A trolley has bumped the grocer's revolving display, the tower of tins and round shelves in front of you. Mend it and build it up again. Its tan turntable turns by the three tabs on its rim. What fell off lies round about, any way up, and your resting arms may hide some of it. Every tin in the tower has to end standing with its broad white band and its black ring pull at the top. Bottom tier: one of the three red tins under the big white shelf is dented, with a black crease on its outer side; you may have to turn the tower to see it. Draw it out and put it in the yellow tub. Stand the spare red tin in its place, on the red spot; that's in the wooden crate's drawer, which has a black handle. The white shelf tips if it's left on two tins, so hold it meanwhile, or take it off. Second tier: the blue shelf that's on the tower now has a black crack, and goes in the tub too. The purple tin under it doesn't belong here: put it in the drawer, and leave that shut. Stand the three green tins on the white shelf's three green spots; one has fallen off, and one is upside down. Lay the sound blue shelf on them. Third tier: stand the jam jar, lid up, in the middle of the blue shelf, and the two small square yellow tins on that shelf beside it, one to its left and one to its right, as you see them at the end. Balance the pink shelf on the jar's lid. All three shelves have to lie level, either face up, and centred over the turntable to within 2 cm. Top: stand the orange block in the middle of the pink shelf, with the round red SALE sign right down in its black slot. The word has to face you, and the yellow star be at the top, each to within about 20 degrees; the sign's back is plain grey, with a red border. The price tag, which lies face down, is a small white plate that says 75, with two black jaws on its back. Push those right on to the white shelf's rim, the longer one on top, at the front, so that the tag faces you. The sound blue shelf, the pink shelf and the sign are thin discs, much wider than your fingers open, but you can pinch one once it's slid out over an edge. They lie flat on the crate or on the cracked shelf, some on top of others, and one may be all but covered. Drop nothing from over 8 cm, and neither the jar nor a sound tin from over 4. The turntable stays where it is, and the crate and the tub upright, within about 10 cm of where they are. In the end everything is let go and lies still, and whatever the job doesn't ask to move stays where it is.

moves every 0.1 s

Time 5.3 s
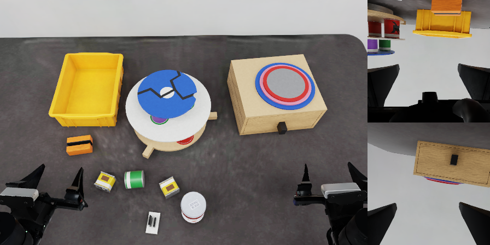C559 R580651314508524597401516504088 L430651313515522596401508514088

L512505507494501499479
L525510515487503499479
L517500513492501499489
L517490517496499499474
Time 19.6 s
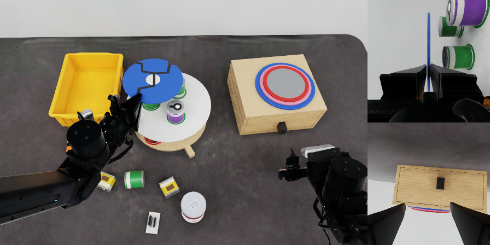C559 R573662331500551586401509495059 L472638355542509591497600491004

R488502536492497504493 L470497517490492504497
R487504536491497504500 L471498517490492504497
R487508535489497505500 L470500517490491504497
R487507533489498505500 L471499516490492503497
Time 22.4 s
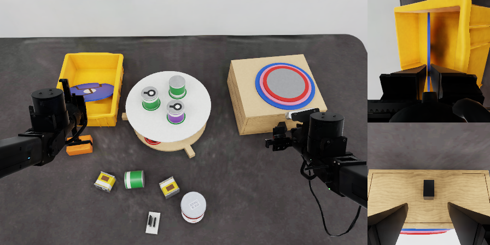C559 R568666347493565576401501490056 L428663369502553585500585447004

L500497502501500500514
L500497502501500500513
L500497502501500500509
hold
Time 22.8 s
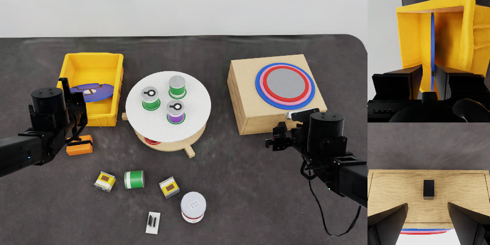C559 R568666347493565576401501490056 L428662369502552585500585448016

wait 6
R499506503
R499511505
R499510506
R499504504
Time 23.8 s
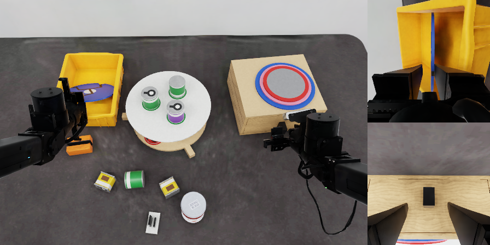C559 R567670348493566575401501490056 L428662369502552585500585448016

R499504504
R499505504
R499507504
R499505505
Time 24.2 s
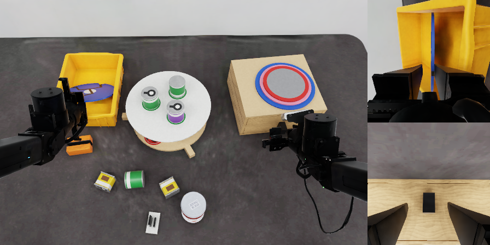C559 R567672349493566575401501490056 L428662369502552585500585448016

R499505505
R499503504
R499501502501500500460
R499500501500500500460
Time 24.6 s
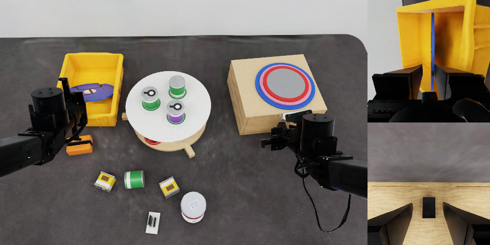C559 R567673351493565575401501490042 L428662369502552585500585448016

R499500501500500500460
R499500500500500500478
R499501499500500500485
R499501499500500500485
R499501500500500500485
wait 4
R501500490
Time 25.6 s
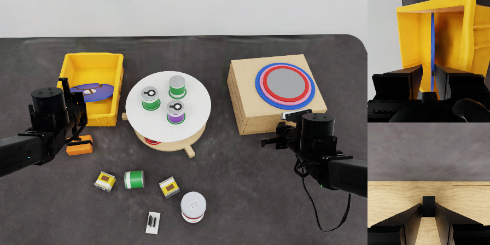C559 R567673350493565576401501490016 L428662369502552585500585448016

R502500481
R502501472
R503501470
R503501468
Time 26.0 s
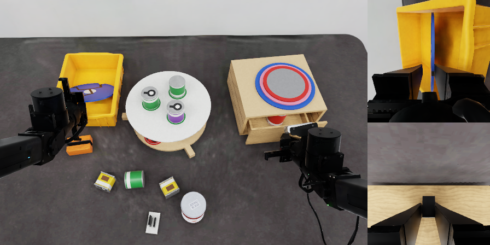C559 R568673341493565576400501490016 L428662369502552585500585448016

R503501469
R502501480
R501500483
R501500482
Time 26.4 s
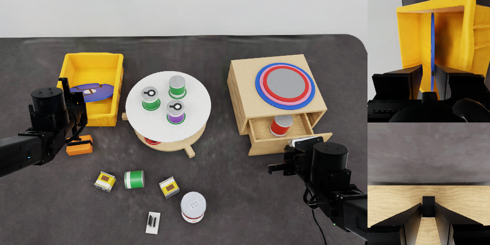C559 R569673332493565576400501490016 L428662369502552585500585448016

R502501482
R501501486
R501500488
R501500489
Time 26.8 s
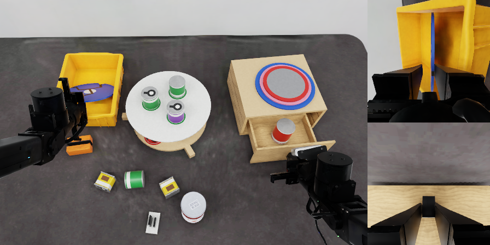C559 R570673328493565576400501490016 L428662369502552585500585448016

R501500490
R501500491
R501500491
R501500492
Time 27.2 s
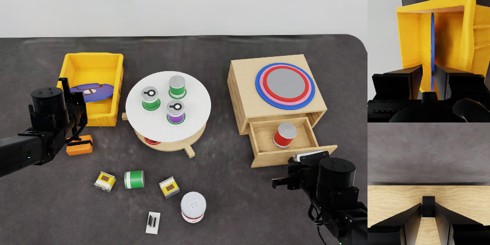C559 R570673324493565576400501490016 L428662369502552585500585448016

R500500494
R500500497499499500521
R500500499499499500521
R500500499499500500517
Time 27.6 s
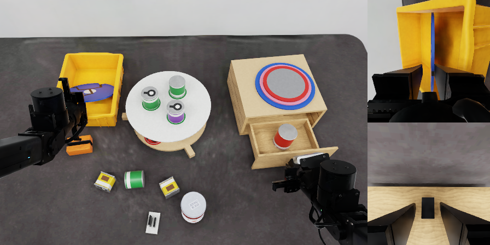C559 R570674323492565575401501489034 L428662369502552585500585448016

hold
hold
hold
hold
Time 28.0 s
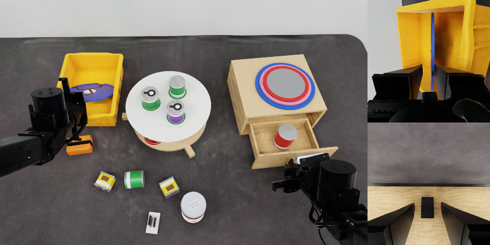C559 R570673323492566575401501489036 L428662369502552585500585448016

hold
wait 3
R502486496500499499500 L500492487
R502471492 L499485475500501501500
R503466494496495494500 L500484470499505507500
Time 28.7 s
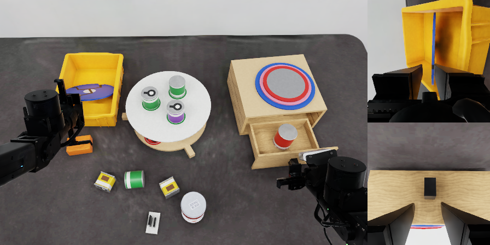C559 R571665323493564577401502489036 L428657364502551586498586449016

R505470496491491489500 L501490471497509512500
R504483497492492491500 L501498479496508510500
R504487499491489491500 L502500481496509511500
R505485502489487488500 L502499479496511514500
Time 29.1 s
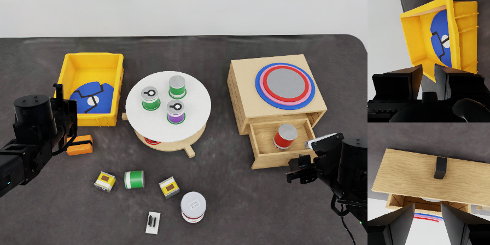C559 R573657323494571570402511481036 L428653358503553585484584448016

R506483507490484487500 L502496478496513516500
R506490506489483487500 L503497478496513516500
R506498505488482488500 L503499478496514516500
R505500506489481489500 L503499478496514517500
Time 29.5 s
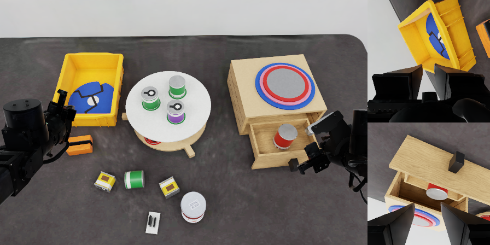C559 R576651327495580559411523461036 L429649350505556583460577451016

R506504506489481491500 L502498479496515516500
R506505506489480492500 L502497479496515516500
R505507506489480492500 L503497479497515516500
R505508507490479493500 L503496479497515516500
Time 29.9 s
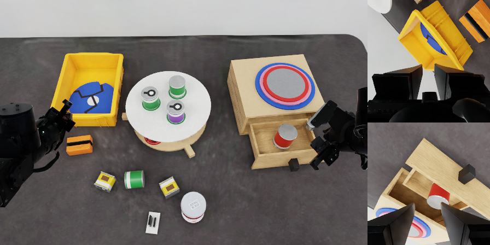C559 R580652331493589545427526437036 L429646342508560580434563459016

R505508507490479495500 L503495480497515515500
R505508507490479496500 L503495480497515515500
R504509506490478497500 L503493480499515515500
R504509506489477498500 L503493480499516515500
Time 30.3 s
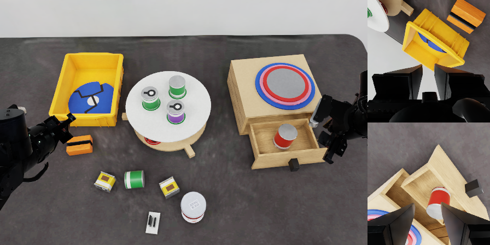C559 R584655335490594532447522418036 L430643335510563577417548472016

R504509506489477499500 L503493480499516514500
R504509505490478500500 L503493481498516514500
R504510504490478502500 L503493480499516514500
R504510505491477503500 L503493480499516514500
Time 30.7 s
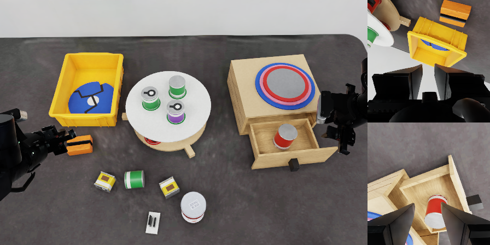C559 R588657340486597518470513405036 L430640328513566574406531489016

R503512505491477505500 L503493480499516514500
R501512504491477506500 L503492480499516514500
R496519502491479506500 L503492480500517513500
R492523500492482507500 L503492480500517513500
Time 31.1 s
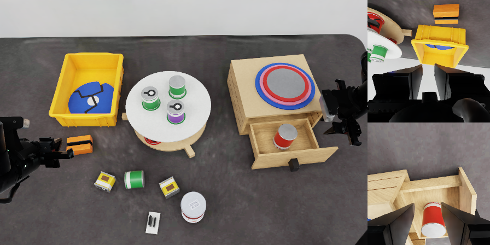C559 R590662343479598505495504400036 L430636321515568572401513508016

R484530497495489506500 L503493480500517513500
R478533495497494504500 L504492480500517512500
R473522495498498503500 L503496487499511507500
R472510496498501503500 L503499494499506502500
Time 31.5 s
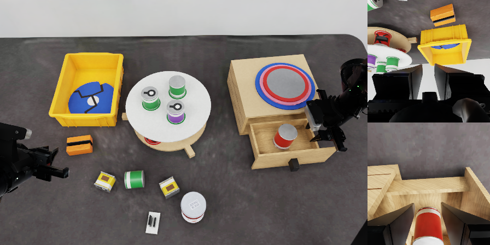C559 R585671343477597501503502400036 L431634316517570569403500523016

R472504495498503503500 L503500497
R472502494498504503500 L503499498
R471502494498504503500 L503499499
R472502493498503503500 L503499499
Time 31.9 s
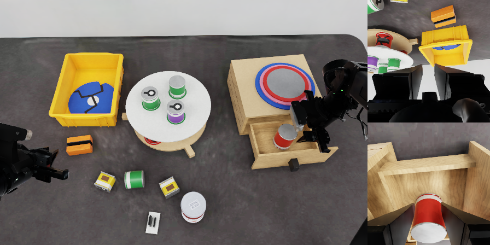C559 R575671342477597502499502400036 L431634315518571568403500525016

R473502495498507503500 L502499499
R474502496498512503500
R482502496498509503500
R484502496498509503500
